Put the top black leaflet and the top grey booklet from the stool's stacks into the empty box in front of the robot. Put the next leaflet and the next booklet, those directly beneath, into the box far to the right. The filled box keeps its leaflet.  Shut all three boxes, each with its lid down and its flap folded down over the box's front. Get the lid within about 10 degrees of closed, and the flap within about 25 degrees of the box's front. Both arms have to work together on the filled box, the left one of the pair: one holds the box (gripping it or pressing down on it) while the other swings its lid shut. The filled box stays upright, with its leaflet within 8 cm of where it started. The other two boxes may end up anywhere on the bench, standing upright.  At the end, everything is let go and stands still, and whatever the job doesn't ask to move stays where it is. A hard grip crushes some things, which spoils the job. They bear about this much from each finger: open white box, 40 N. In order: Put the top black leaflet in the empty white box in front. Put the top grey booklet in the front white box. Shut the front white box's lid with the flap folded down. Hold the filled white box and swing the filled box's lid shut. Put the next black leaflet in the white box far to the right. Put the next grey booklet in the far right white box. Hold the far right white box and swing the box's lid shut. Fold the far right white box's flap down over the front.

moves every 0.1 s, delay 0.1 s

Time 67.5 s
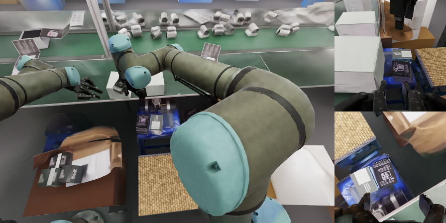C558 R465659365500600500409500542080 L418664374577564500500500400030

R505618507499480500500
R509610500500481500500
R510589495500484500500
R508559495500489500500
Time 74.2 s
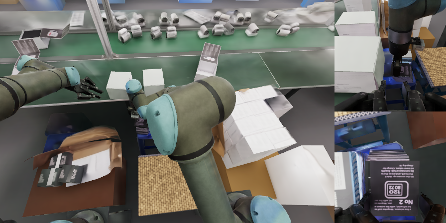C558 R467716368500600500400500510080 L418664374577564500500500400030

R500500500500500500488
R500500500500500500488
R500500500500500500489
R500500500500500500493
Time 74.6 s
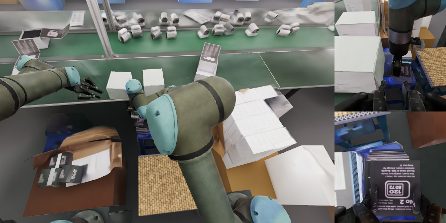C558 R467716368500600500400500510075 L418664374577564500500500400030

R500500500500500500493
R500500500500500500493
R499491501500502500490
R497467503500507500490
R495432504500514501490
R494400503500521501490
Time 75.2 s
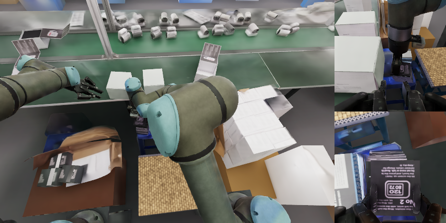C558 R467710368501600500401501515075 L418664374577564500500500400030

R496383496500525500490
R500378489500527500490
R504385482501524500490
R507405481501520500490
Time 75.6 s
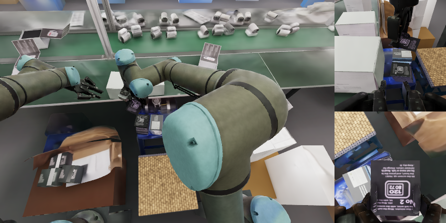C558 R466670366500600499410500545075 L418664374577564500500500400030

R505437485500513500490
R503471492500506500490
R500492497
hold
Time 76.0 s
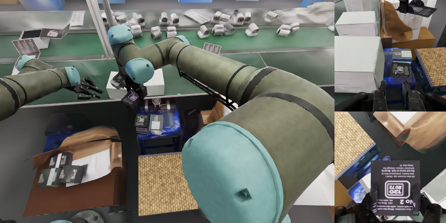C558 R468649362500600500418500558075 L418664374577564500500500400030

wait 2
R506500506500502499490
R522501524501509496490
R546503550501520491490
R572506572502530486490
R595507585503537482490
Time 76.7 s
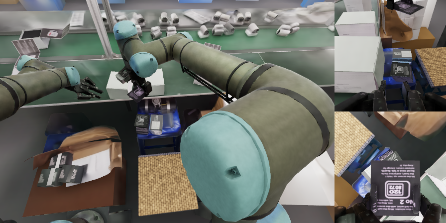C558 R478649373507600501428505569075 L418664374577564500500500400030

R615506588505541480490
R630504585506543478490
R587503553504528486490
R591502546504527486490
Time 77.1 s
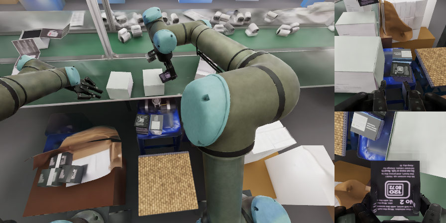C558 R512651401529596499467511594075 L418664374577564500500500400030

R601501543505528484490
R634500551507536479490
R617500537506530481490
R591499524504523486490
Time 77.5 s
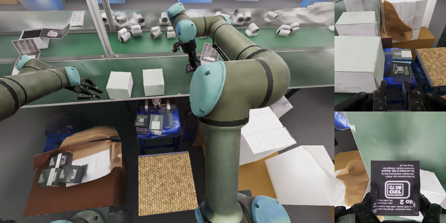C558 R555651421548587490511506599075 L418664374577564500500500400030

R558499513502514491490
R526500505501506496490
R507502501
R501502501
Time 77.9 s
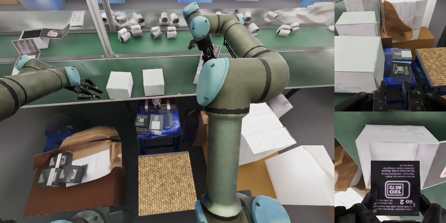C558 R574650427555582484527500596075 L418664374577564500500500400030

hold
hold
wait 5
R497519502
R491556505
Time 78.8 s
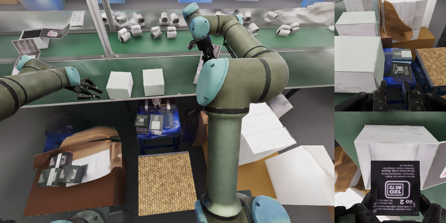C558 R574651427555582484527500596075 L418664374577564500500500400030

R487572505
R490549502
R496515500
hold
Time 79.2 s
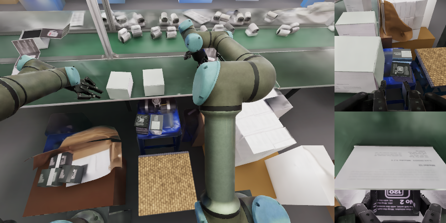C558 R571670428555582484528500596075 L418664374577564500500500400030

hold
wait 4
R499500499500501500514
hold
R499494500
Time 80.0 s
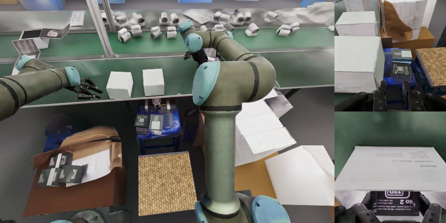C558 R571670428555582484528500596079 L418664374577564500500500400030

R500489501500500500494
R500483501
R500482501
R500482500501500500507
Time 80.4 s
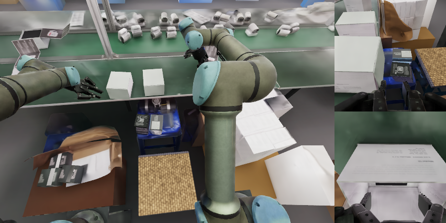C558 R571666428555582483528501596078 L418664374577564500500500400030

R500482500500500500507
R500481500500500500506
R500483501
R500490500
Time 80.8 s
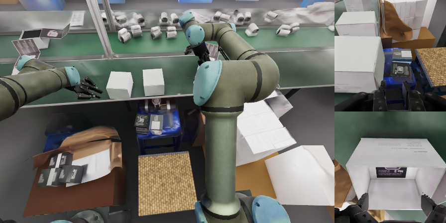C558 R571660428555582483528501596085 L418664374577564500500500400030

R500495501
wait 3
R496499499500499501500
R484498494499495504500
R467496487497490508500
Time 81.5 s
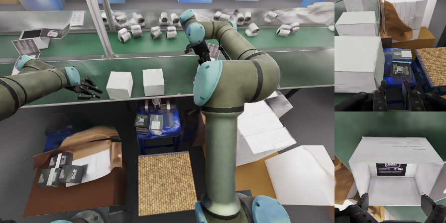C558 R570658428555582484527501596085 L418664374577564500500500400030

R449494479495484511500
R436493472494478514500
R426492463494473516500
R419491455494470518500
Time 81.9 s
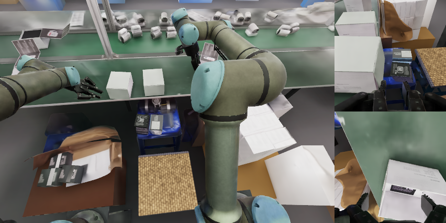C558 R552656419545589489505510599085 L418664374577564500500500400030

R415490448494468519500
R415490442494465519500
R419490437495464519500
R425491435497465518500
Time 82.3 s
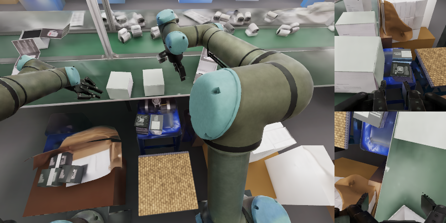C558 R522653399526597496461514591085 L418664374577564500500500400030

R433491436498467516500
R442492440499470514500
R454493448499475512500
R466495459499481509500
